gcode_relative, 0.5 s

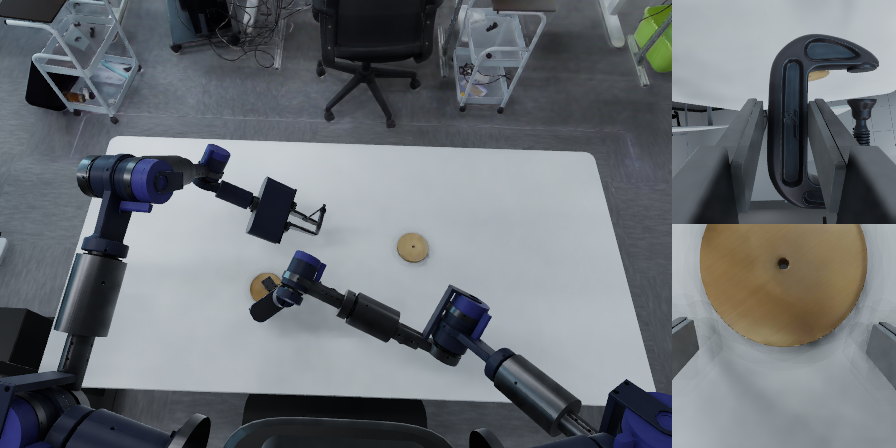R 371 182 29, 26 23 -94, 64 -77 -1, 90. L 548 88 111, -13 -87 -48, 97 -20 11, 23. Camera 17 15 1236, 44 1 -90, 5 -100 1

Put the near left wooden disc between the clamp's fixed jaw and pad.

T1 G91 G1 X4.6 Y3.8 Z-8.2
T2 G91 G1 X0.0 Y0.0 Z0.0 A0.0 B0.0 C0.0 S0.0
